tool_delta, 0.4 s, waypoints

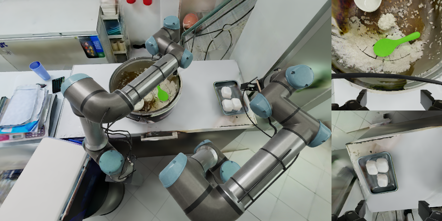R 441 659 477, 5 88 47, -100 0 9, 87. L 67 773 709, 10 99 1, -9 0 100, 88. Camera 1090, 2 88 47, 100 -2 0

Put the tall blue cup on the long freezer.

L585621507489493463500
